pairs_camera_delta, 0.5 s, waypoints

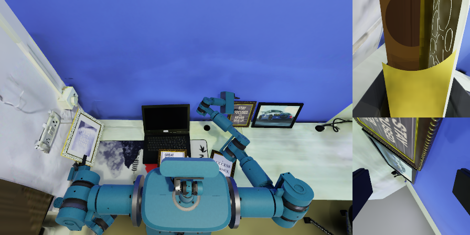R 421 -92 1299, 80 3 60, 2 -100 2, 72. L -631 271 1292, 3 -85 52, 89 -21 -40, 15. Camera 1328, 1 -53 -85

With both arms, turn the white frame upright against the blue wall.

R: position x=-62 y=+24 z=-43 rotation rx=-19.3 ry=-3.8 rz=-27.6 | L: position x=+28 y=-8 z=-34 grip=-15
